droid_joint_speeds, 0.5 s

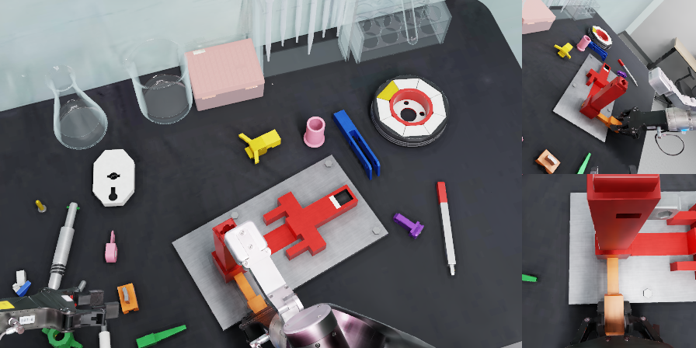R joints 21 13 -52 -104 85 51 -76, 381 19 31, 47 16 -87, 31 -95 -1, 22. L joints -77 70 99 -82 -80 31 -59, 400 223 162, 7 -85 -53, -64 -44 63, 38. Camera 93 86 1089, 42 -10 -90, -23 -97 0

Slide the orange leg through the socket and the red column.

[0.11, 0.00, -0.05, 0.08, 0.05, -0.04, 0.03, 1.00, 0.00, 0.00, 0.00, 0.00, 0.00, 0.00, 0.00, 0.46]
